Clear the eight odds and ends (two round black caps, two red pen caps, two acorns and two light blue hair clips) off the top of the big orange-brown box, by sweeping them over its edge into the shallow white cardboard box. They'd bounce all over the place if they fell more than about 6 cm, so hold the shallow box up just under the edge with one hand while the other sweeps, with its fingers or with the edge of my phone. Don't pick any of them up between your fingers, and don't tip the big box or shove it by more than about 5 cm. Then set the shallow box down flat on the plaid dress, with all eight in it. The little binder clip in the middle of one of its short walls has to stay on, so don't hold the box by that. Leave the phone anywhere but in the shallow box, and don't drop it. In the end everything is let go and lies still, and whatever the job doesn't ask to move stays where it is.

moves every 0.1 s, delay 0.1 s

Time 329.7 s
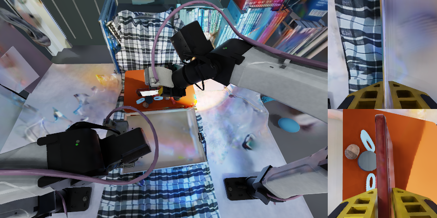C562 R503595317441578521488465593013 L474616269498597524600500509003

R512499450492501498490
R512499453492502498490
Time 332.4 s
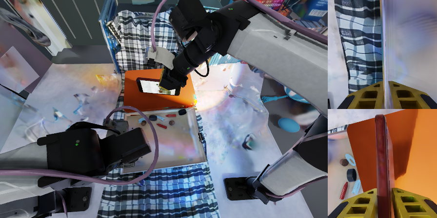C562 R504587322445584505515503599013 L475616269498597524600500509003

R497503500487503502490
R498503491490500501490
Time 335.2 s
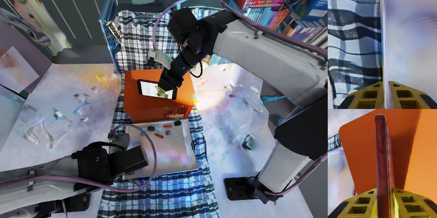C562 R503595323444583496518517597013 L472636265498597524600500509003

R502502500 L500503497
R502502500 L499503497
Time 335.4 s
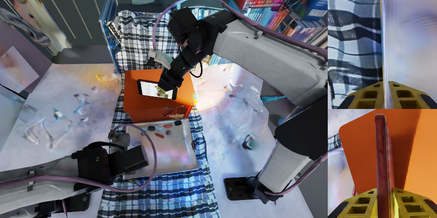C562 R503595323444583496518517597013 L472636265499597524600499509003

R501502500 L499503497
R501502501 L499502498
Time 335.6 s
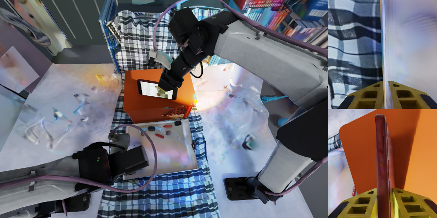C562 R503595322443582497518517597013 L472636264498597524600500509003

R501502501 L499502498
R501502501 L499502498
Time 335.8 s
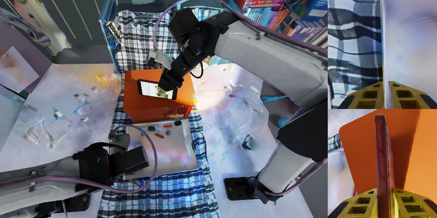C562 R503595322443582497518516597013 L472636264498597524600500509003

R501502501 L499502498
R501502501 L499502498
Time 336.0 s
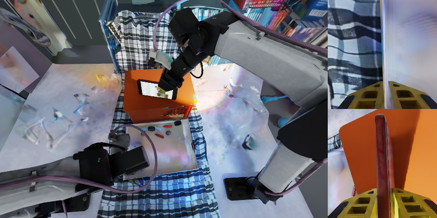C562 R503595322443582497518516597013 L472636264498597524600500510003

R501502501 L499502498
R501502501 L499501498
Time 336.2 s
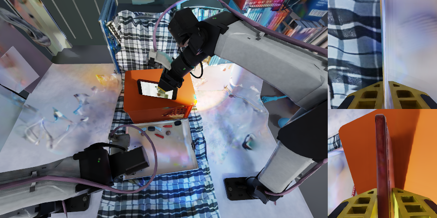C562 R503595322443582497518516597013 L472636264498597524600500510003

R501501501 L499501498
R501502501 L499501498
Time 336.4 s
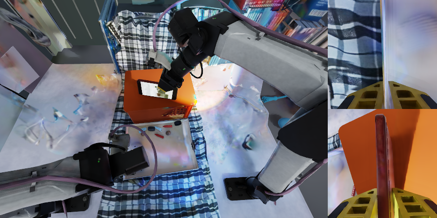C562 R503595322443582497518516597013 L472636264498597524600500510003

R501501501 L499501499
R501501501
R501501501
hold
R501501501500500500540 L500500499499500501540
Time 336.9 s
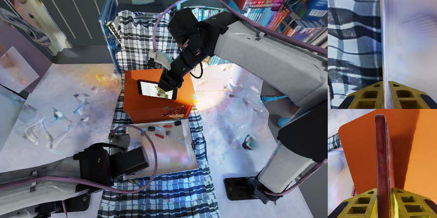C562 R503595322444583497518516597013 L472636264498597524600500510003

R501500501500500500540 L500500499499500500540
R501498499499500500537 L500498499500500500540
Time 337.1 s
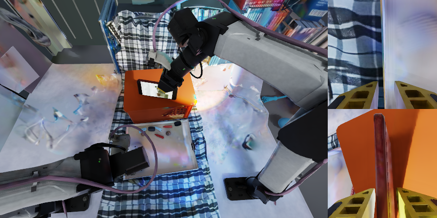C562 R503595323444583498519515597036 L472637264498597524600500510029

R500496498499499501510 L500495501501500500519
R505489498499500502505 L501481498501499499511
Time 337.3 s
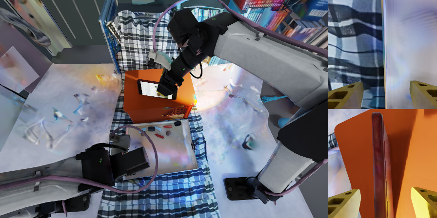C562 R504595323445583499519514597059 L472637264497597523600501509057

R510483498 L500468495
R515474497499500504500 L499450493
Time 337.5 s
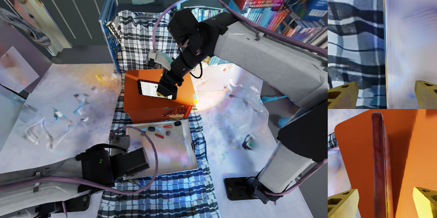C562 R504595323445583499519514597059 L472636263496597523600502509059

R520465497499500505500 L497438494502499498500
R522456496500500507500 L478439502504499500500
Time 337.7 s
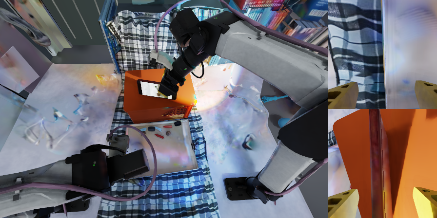C562 R506595324445584499520514597059 L473629262499597523600499509059

R520450493500499509500 L457444509506499503500
R518454490500498509500 L448455514507499505500
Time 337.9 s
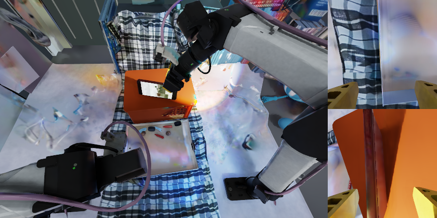C562 R510591325444583501521513597059 L472621261502597525599496509059

R515459489499498509500 L449461518508500506500
R510470488498497507500 L466474514506501505500
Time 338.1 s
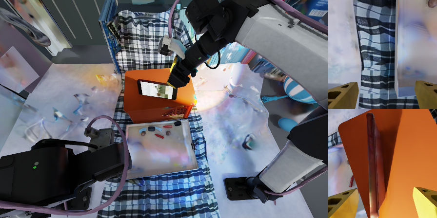C562 R513585326442581502521512597059 L464614263501596527599496512059

R504478489497497506500 L481483509505503505500
R500483489497497505500 L492488507504503503500
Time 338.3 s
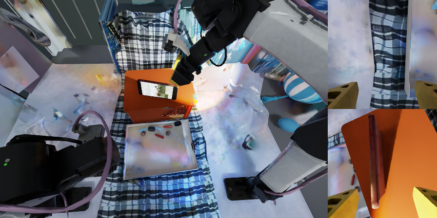C562 R515583326441581502520512597059 L459612264499596528599498512059

R499485490497498505500 L496489507504502502500
R499485491498499504500 L498489507504501500500
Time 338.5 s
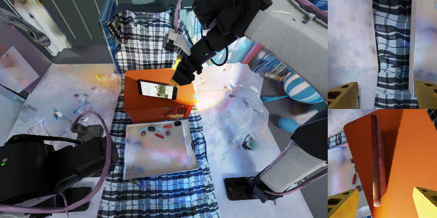C562 R515582325441581501520513597059 L458612264497596528599500510059

R499485492498499505500 L498489507504501500500
R499486494498499504500 L498490507504500500500
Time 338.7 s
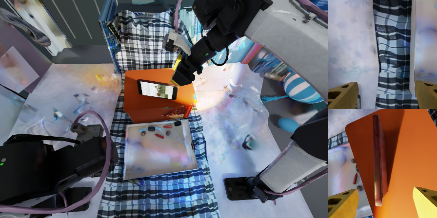C562 R515582324440580500519514597059 L458611264497596528600500510059

R500489495499499503500 L498493505
R500493497 L499496502
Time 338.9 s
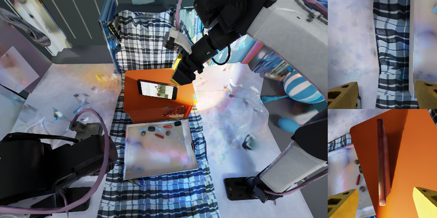C562 R514580324438579499518515597059 L458610265497595530600500509059

R501499498
hold
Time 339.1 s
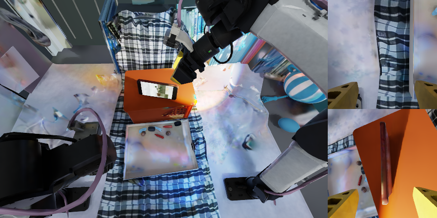C562 R514578323437578499518515597059 L458609266497595531600500510059

R500502501
R500502501
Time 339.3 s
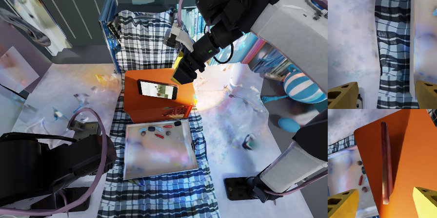C562 R514578323437578499518516597059 L458609266496595531600501510059

R500502501
R500502501
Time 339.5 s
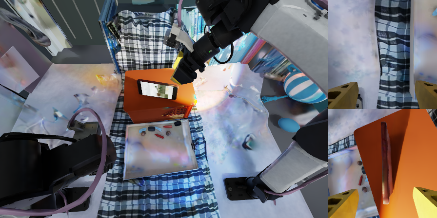C562 R514578323437578499518516597059 L458609266496595531600501510059

R500502501
R500502501
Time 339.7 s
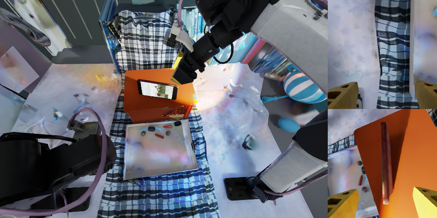C562 R514578323437578499518516597059 L458609266497595531600500510059

R500502501
R500502501
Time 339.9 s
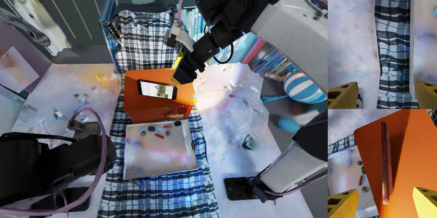C562 R514578323437578499518516597059 L458609266497595532600500510059

R500502501
R500502501
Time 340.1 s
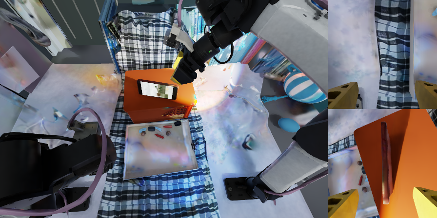C562 R514578323437578499518516597059 L458609266497595532600500510059

R500502501
R500502501
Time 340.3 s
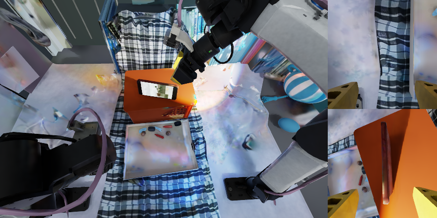C562 R514578323437578499517516597059 L458609266497595532600500510059

R500502501
R500502501
R500502501
done
